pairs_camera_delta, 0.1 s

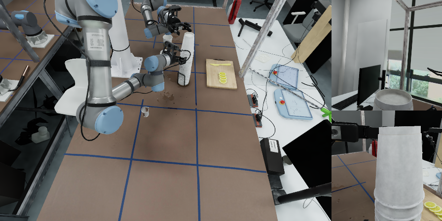R 99 -359 1115, 58 -37 72, 77 53 -35, 81. L 126 -494 1080, 49 72 -49, -87 35 -36, 88. Camera 1010, 2 -57 -82

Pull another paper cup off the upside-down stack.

R: position x=+12 y=-5 z=+9 rotation rx=+0.0 ry=+0.1 rz=+0.1 grip=+1 | L: position x=+9 y=+12 z=-11 rotation rx=-0.8 ry=+0.0 rz=+0.0 grip=-1
